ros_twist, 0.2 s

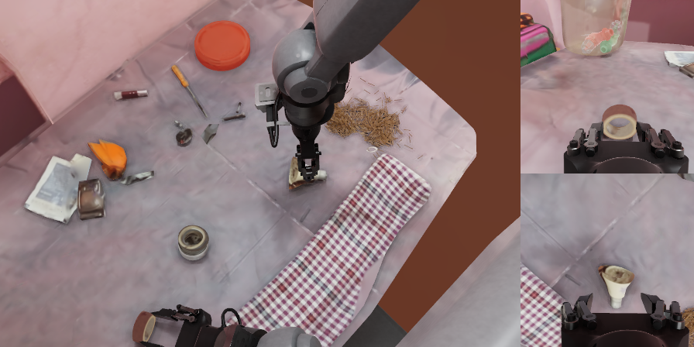R 402 -219 71, -5 -6 -100, 76 -65 0, 72. L 373 191 30, 75 44 -50, 50 -86 0, 48. Camera 116 171 968, 33 -31 -89, -69 -73 0

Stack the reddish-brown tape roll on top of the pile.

right_twist: {linear: {x: 0.002, y: 0.000, z: -0.040}, angular: {x: 0.00, y: 0.00, z: 0.00}}
right_gripper: {position: 0.072}
left_twist: {linear: {x: 0.000, y: -0.014, z: 0.045}, angular: {x: -0.12, y: 0.09, z: -0.04}}
left_gripper: {position: 0.002}
